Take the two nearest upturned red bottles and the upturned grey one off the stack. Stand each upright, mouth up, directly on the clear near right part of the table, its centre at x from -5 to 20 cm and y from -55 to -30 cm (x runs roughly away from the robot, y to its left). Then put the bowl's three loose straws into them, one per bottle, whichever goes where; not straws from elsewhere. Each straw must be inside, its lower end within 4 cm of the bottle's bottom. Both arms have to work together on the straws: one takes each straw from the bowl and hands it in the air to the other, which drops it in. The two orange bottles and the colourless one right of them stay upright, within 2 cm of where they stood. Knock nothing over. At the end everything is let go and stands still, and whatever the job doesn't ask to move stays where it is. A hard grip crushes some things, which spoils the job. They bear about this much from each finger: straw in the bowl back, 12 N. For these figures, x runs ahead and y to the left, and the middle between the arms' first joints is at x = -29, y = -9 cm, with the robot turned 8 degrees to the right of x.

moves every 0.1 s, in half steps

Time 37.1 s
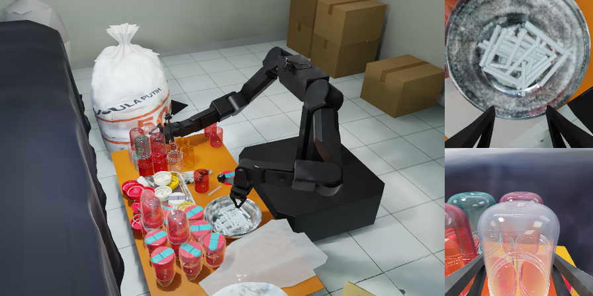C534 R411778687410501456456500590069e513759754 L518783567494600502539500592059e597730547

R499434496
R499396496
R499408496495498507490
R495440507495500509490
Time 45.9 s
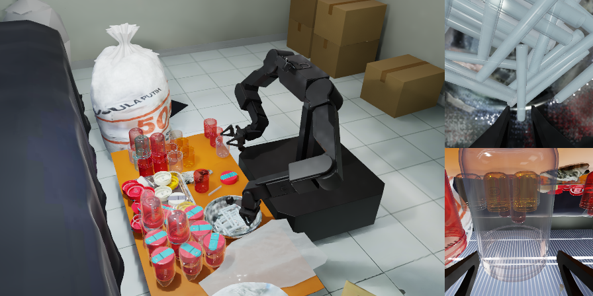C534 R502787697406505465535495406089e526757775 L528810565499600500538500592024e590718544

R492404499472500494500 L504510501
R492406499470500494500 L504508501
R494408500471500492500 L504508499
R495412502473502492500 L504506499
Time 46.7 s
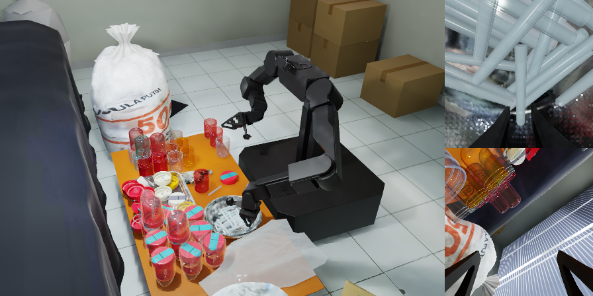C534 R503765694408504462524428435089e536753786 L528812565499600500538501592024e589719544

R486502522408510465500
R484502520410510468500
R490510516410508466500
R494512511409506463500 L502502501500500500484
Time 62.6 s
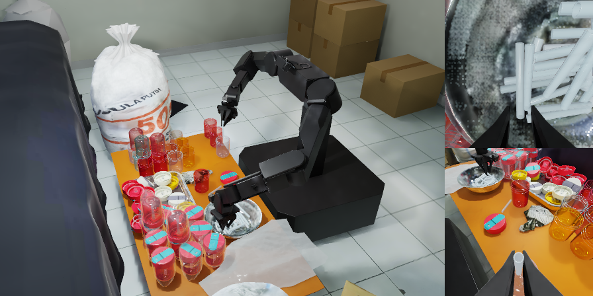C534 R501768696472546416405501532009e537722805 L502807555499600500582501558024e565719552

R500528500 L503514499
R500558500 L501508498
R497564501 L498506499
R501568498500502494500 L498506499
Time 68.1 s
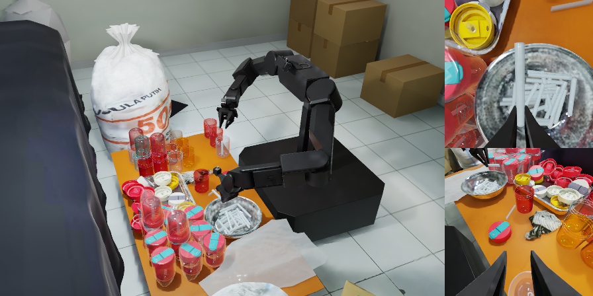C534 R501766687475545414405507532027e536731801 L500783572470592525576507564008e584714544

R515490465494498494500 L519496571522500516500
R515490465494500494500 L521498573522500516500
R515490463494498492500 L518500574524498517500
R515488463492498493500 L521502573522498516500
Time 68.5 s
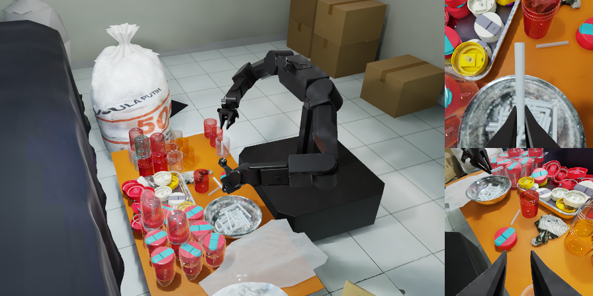C534 R502764682476544413406511532027e534736798 L501780585456581538573508568008e591717543

R513490464494498494500 L521504573522498516500
R517494466494498492500 L521506573522500516500e530540506
R513488464494498494500 L521508573522500516500e526544509
R515490465494498494500 L516508574524498517500
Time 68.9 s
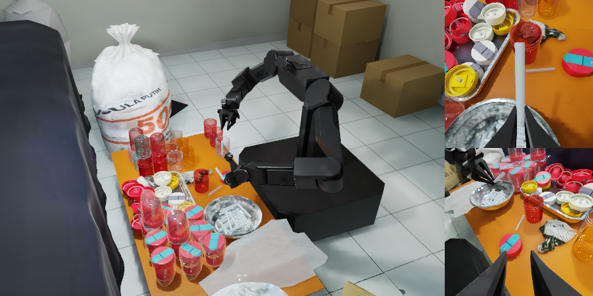C534 R503762676477543412407516532027e533742793 L502778597443567548570508571008e596722544

R513488464494498494500 L516506580524500517500
R515492465494498492500 L516506580523498519500
R515488463494498494500 L516508586524500517500
R517490464494498492500 L518508593526502516500
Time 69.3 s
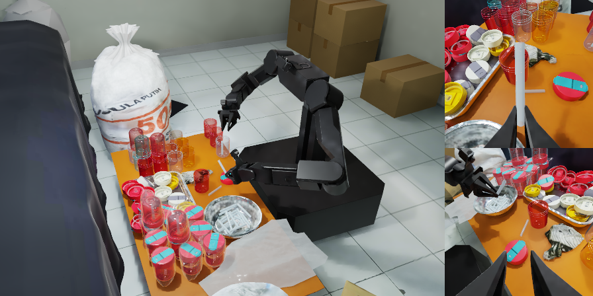C534 R504760671479541412407520532027e531747789 L503777609432550554566508575008e599729546

R515488463494496494500 L512502591527500520500
R515488465494496494500 L513504588526500518500
R512490466494498492500e500538464 L516506586526500516500
R515490465494498492500e501540462 L513502588527500518500
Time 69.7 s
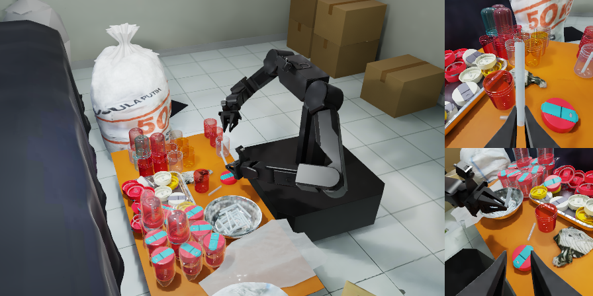C534 R506758665482541410408525530027e529752783 L504776622425529559563506577008e600738550

R509490474493500495500 L513508560516500508500e506554530
R507492479494498498500 L513510553514500507500e506550530
R506494479497500497500 L506500549516498514500
R507492475 L511506559518500509500
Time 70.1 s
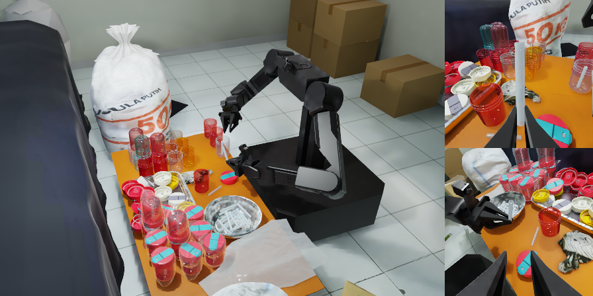C534 R506756662482539410409528531027e529755779 L505775630422517560561505579008e601745554

R509494482 L509508546514500503500
R509504482 L510508538509500503500
R506510479 L509506535509500505500
R503510473 L511508540511502504500
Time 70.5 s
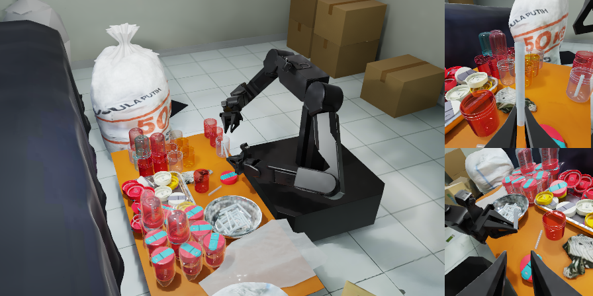C534 R507755659483537409409529529027e528757776 L505774635421510560561504579008e600749557

R497512478 L512510538509502503500
R494516481 L509512533508500501500
R496518482 L509512533510500501500
R499516480 L511512536510500501500
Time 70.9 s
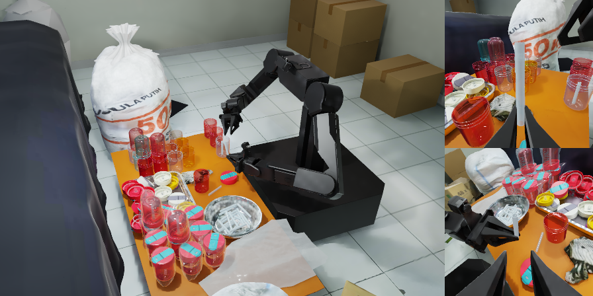C534 R507756656483537409409529529027e527759773 L505773638420504560560503580008e600752559

R498514482 L509516529506500500500
R498512489 L509514522
R498512493 L507514517
R500512494 L507514515
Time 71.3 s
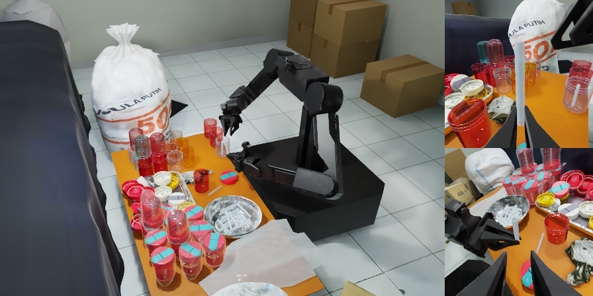C534 R506756655483537409409529529027e527760772 L505773639420502560560503580008e600754560

R500512494 L507514515
R500510494 L507514517
R500510494 L506512513
R501508496 L504510506
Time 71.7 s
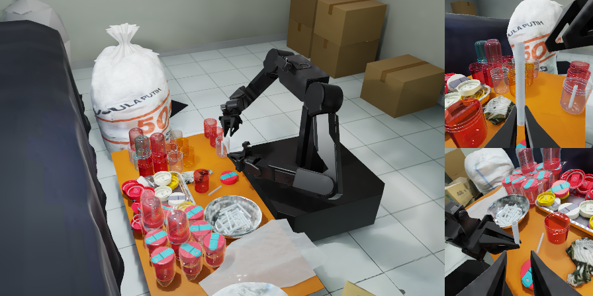C534 R506757654483538409409529529027e527760772 L506774641420502560560501580008e600755561

R501504498 L502508501
L502506501
hold
hold
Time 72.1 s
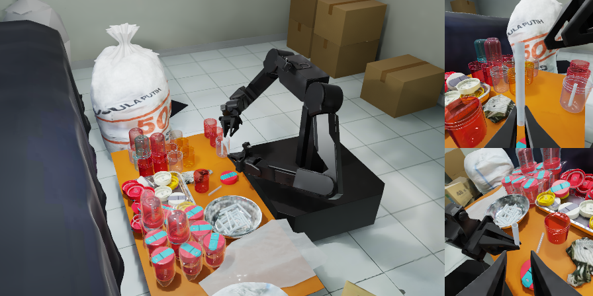C534 R506757654483538409409529529027e527761770 L506775641420503560560501580008e601755561

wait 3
R499512472499498502500
R497522444500496506500
R496520435500494506500
R490512452
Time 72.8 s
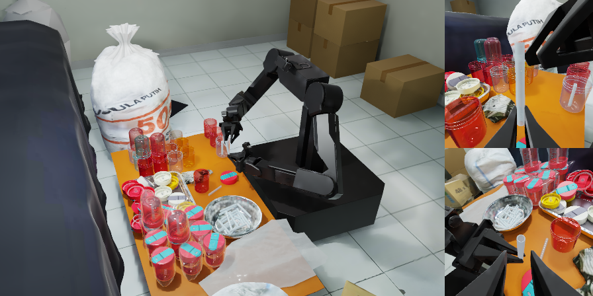C534 R506761645484538409407526527027e525764763 L506775641420503560560501580008e601755561

R485514465
R490510475
R493502483
R496498494
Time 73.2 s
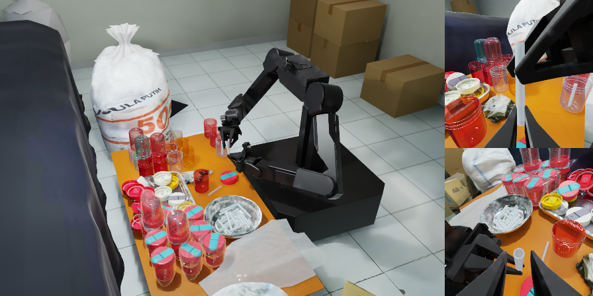C534 R505764641484538409407526527027e524766758 L506775641420503560560501580008e601755561

R494496498
R496494499499500502481
R496494499499500502481
R496494499499500502491
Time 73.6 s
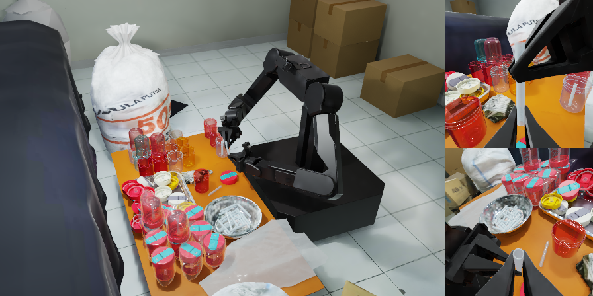C534 R505764641484538409407526527009e524766758 L506775641420503560560501580008e601755561

R496494499
R496494499
R496494499
R498496499 L500500500501500498518
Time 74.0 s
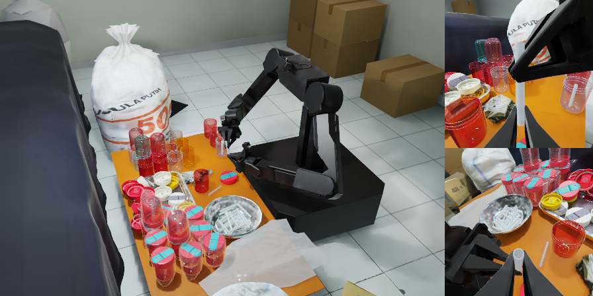C534 R505764640484538409407525527009e523766758 L506775641420502560560501580011e601755561

R498496499 L500500500500500500518
L500500500500500500510
hold
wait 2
R506500525 L520500486490506492500
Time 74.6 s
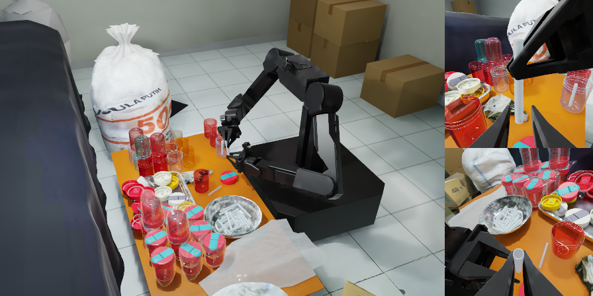C534 R505763640484538409407525527009e523765759 L507776641420504560561501580025e601754561

R510500548 L540500472478510484500
R507506568504502501500 L542492449472512484500
R505516576506506500500 L533486442471512485500
R502512571506506500500 L511484440470512489500
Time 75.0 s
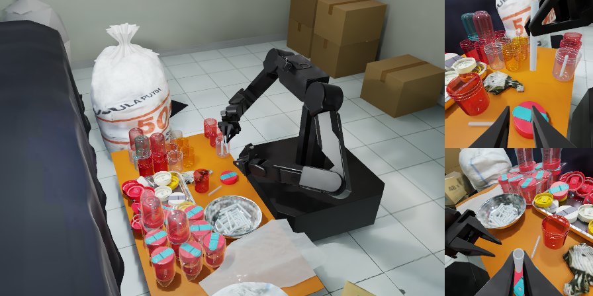C534 R504763651480538410407521530009e526761769 L515779634428528564568505574025e604744553

R503510569506506500500 L501488437472512488500
R499510570506506502500e535474563 L489496430471510487500
R499514568506506500500e537472562 L484504426469510487500
R497514569506506500500 L477508422469508485500
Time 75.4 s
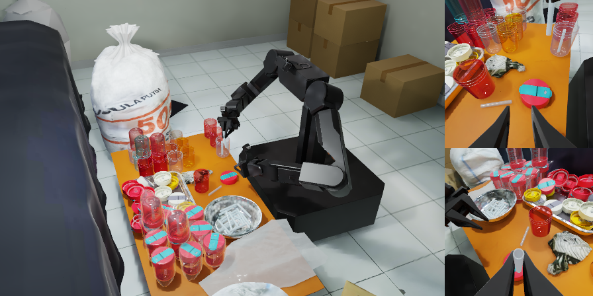C534 R502763663475540412408518534009e531756780 L515781624440548565576508564025e602734548

R497512569506506500500 L476510419467508484500
R494512570506506500500 L473508420469506487500
R499512568506506500500 L471508420469506487500
R497512569508506503500 L476508419469508485500
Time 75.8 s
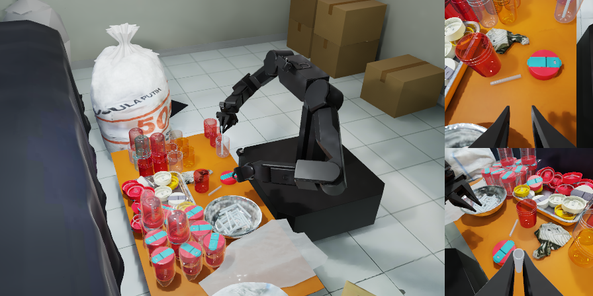C534 R499764675469541414409514539009e535747791 L513785613454568557583510555025e597727546

R499514568508506501500 L471506420471506485500
R497514567509506499500 L470506423471506485500e469480497
R497512567506504500500 L472506429471508485500e466484501
R497512567506504500500 L466502439475508487500
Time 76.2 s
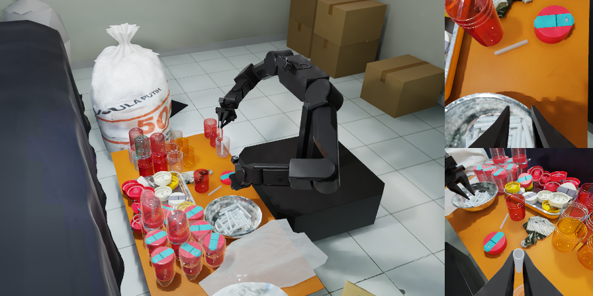C534 R497764687465541416410510543009e539736800 L512789599469584544589509546025e591724545

R494518570509508499500e528438542 L463496436473508486500
R494516570508508501500e525438537 L468502434471508485500
R494518570508506501500 L470506436473508486500
R491520573511506500500 L472506437473508486500
